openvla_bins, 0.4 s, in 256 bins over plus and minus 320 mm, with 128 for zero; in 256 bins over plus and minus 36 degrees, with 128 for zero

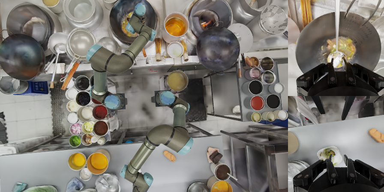R -51 686 1139, -3 4 100, 100 6 2, 45. L -73 -692 1195, -16 -29 94, -96 25 -9, 36. Camera 1349, 3 -4 -100

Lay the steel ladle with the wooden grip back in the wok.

128 128 128 128 128 128 133 127 126 120 138 133 126 105
